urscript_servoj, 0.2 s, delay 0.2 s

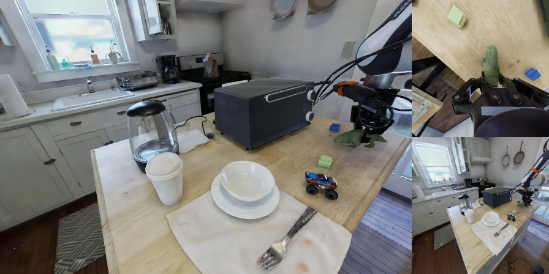R joints 3 22 -35 -130 22 148 87, 448 -298 52, 0 -2 -100, 71 -70 2, 41. Camera 376 410 351, 71 -53 -47, -63 -78 -7
servoj([0.0482, 0.3884, -0.6088, -2.2678, 0.3767, 2.5804, 1.5150])
rq_move(138)

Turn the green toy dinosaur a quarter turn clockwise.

servoj([0.0496, 0.4334, -0.6042, -2.2557, 0.4443, 2.5838, 1.6221])
rq_move(253)
